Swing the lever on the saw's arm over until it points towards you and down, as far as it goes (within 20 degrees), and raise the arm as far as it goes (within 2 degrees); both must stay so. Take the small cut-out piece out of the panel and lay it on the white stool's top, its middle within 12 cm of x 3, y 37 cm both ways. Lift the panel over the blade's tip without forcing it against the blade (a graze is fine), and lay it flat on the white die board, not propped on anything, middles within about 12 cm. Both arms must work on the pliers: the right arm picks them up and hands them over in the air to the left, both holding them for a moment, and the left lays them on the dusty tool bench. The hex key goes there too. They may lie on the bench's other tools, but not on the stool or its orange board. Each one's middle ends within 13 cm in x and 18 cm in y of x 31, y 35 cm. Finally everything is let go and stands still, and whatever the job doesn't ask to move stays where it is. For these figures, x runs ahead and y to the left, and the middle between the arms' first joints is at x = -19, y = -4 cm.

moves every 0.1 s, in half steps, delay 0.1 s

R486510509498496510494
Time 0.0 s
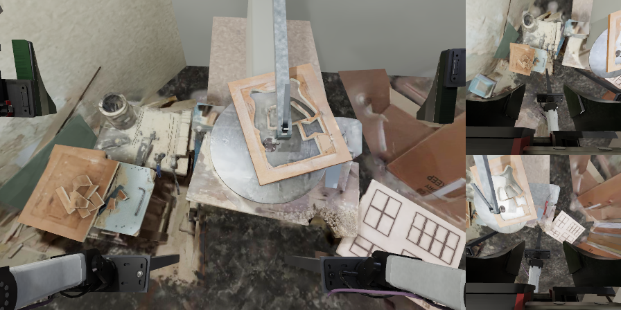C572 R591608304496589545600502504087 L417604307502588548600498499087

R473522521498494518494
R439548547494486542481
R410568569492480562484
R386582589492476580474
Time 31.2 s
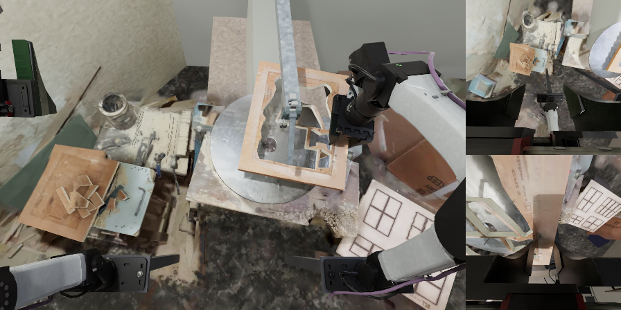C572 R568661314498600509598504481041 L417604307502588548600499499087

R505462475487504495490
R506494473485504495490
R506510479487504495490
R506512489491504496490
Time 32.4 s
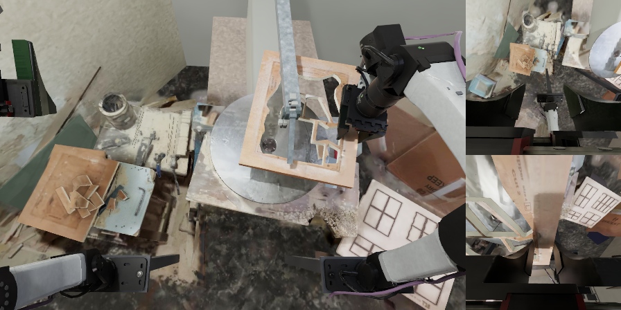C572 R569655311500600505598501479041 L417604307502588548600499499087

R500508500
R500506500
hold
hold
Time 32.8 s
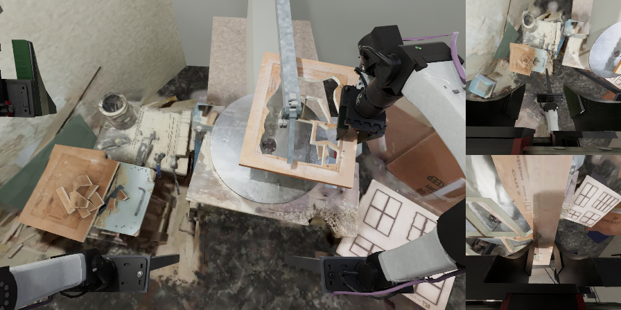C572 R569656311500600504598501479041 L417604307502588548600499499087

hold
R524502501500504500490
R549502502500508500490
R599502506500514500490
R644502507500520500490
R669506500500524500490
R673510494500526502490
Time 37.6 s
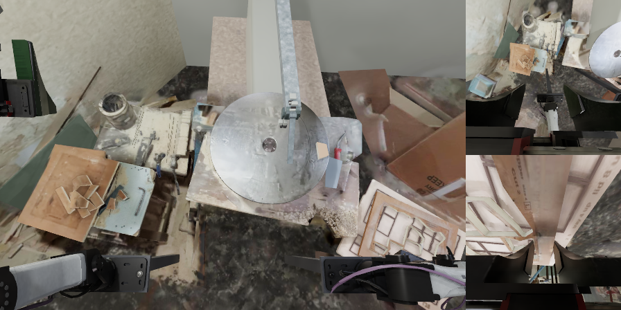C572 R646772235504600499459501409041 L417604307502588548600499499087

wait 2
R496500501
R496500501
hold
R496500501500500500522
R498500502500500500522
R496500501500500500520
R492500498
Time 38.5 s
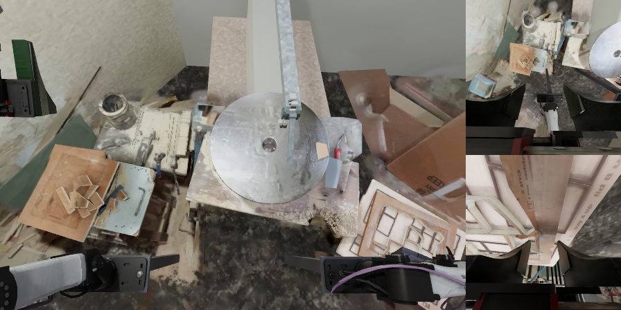C572 R648772236506600501459503409062 L417604307502588548600499499087

R491500496
R491500496
R493500496
R493474496
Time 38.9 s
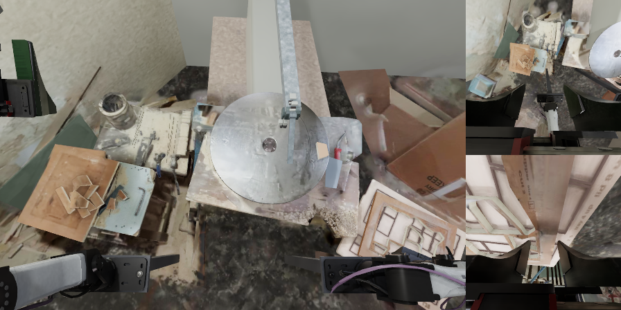C572 R647772236506600501459503409062 L417604307502588548600499499087

R494450499
R502406500498498502500
R524368505499496496500
R536352534498476491496
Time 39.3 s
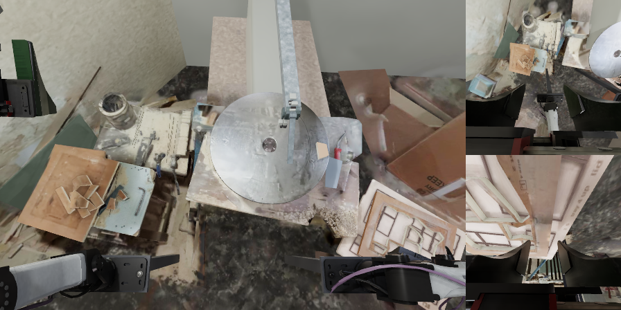C572 R642762236502600501459501409062 L417604307502588548600499499087

R528358561498458491500
R505366597499434494492
R481370613496418499494
R468380618496412501493
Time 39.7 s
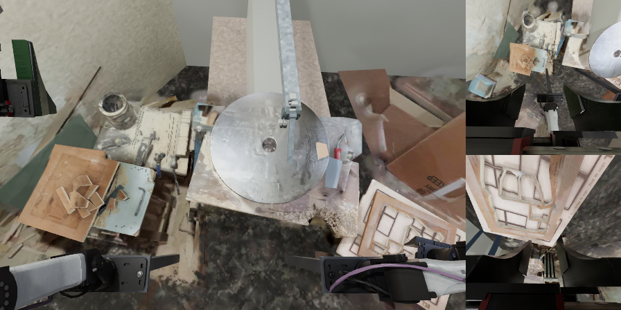C572 R645741249508600502484503401053 L417604307502588548600499499087

R467388620496412501500
R454408623493412505500
R438424622490412508500
R427446626488412510500
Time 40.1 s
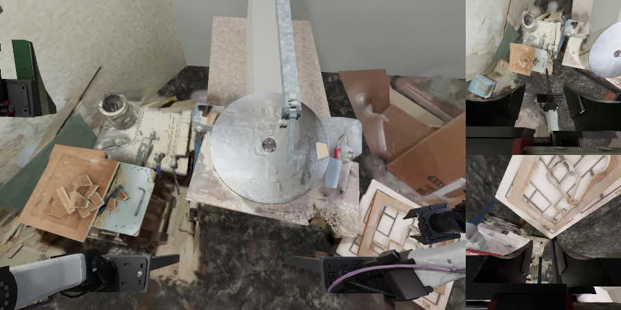C572 R639727271508600505531502405050 L417604307502588548600499499087

R432456633488412508500
R435464640491414506500
R432470641490414508500
R424478633486414509500
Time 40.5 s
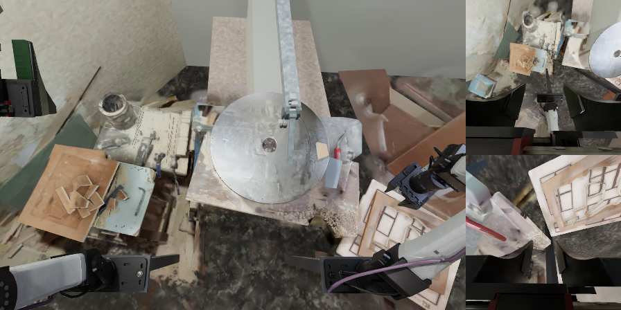C572 R629722296505600506571501430050 L417604307502588548600499499087

R416490622479414512500
R396500601477420512500
R384504591477426512500
R370512555480444510500
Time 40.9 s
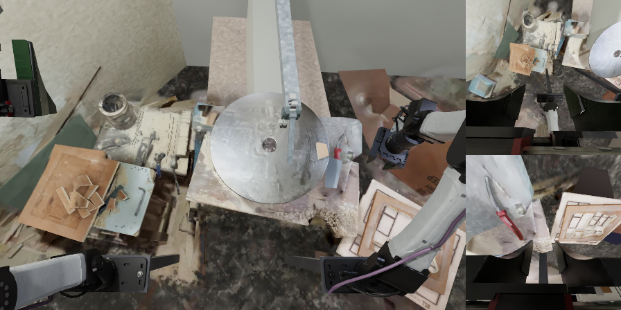C572 R615722319502600503594500465050 L417604307502588548600499499087

R367518532482462509500
R391516504484478507500
R420514500489490506500
R459504502493498505500
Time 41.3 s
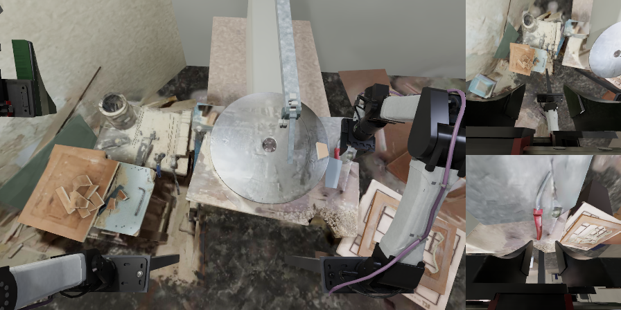C572 R596725324499600497599501485050 L417604307502588548600499499087

R485498503495502503500
R496496501496504501500
R494496499496502501500
R494496499494502501500
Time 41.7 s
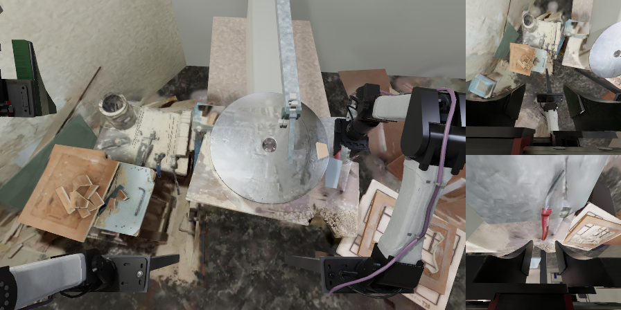C572 R594726324499600497599501484050 L417604307502588548600499499087

R496496497493502503500
R496498497
R497500495
R495500493
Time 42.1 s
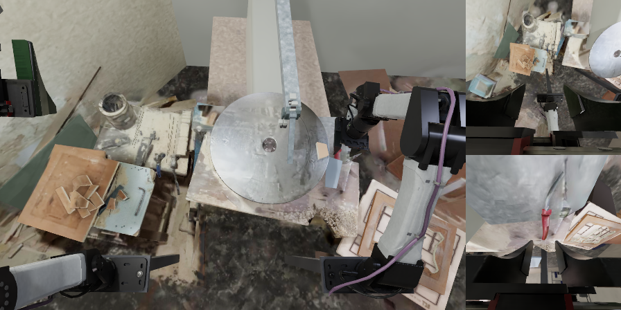C572 R594725324498600496599501483050 L417604307502588548600499499087

R496500497
hold
hold
hold
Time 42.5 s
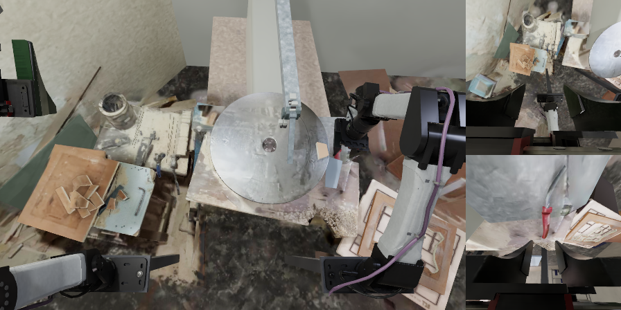C572 R594725324497600494599502483050 L417604307502588548600499499087

hold
hold
R504522501502500498500
R506542499502502498500
R506562499504504499500
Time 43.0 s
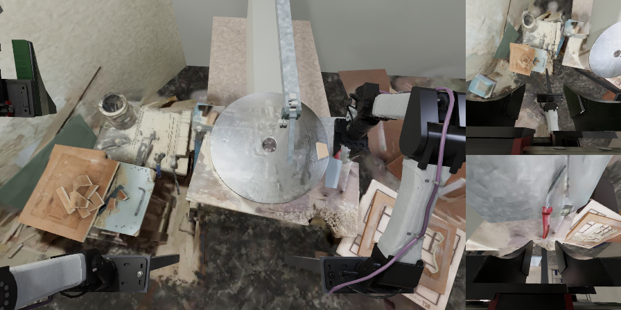C572 R594727322497600492599502483050 L417604307502588548600499499087

R509570508509504498500
R511560518513504498500
R513550527513502497500
R514538533515502497500
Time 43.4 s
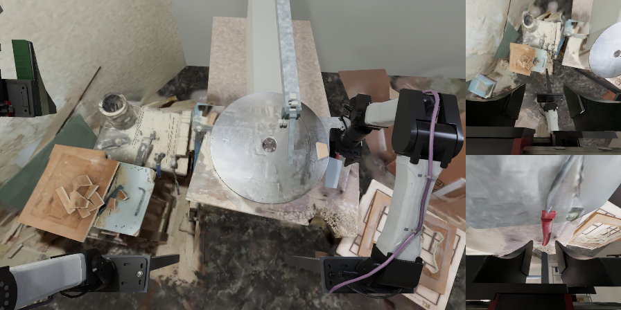C572 R593737319497599490598502482050 L417604307502588548600499499087

R512534531513502497500
R511522525513502498500
R512512523511502498500
R510504522511502498500
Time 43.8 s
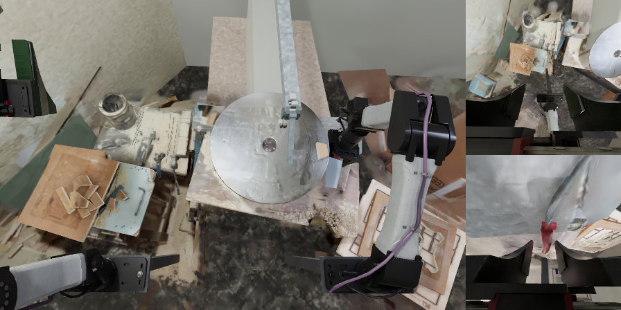C572 R593741320497600491598502482050 L417604307502588548600499499087

R510502522511502498500
R510502520511502498500
R510502520511502498500
R509502516509502498500
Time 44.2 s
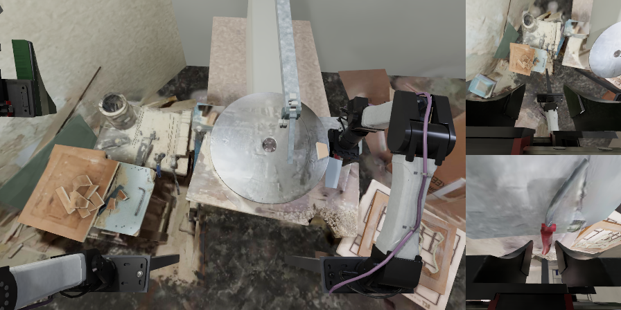C572 R594742322497600494598502482050 L417604307502588548600499499087

R506502509
R504500503
hold
R501500496
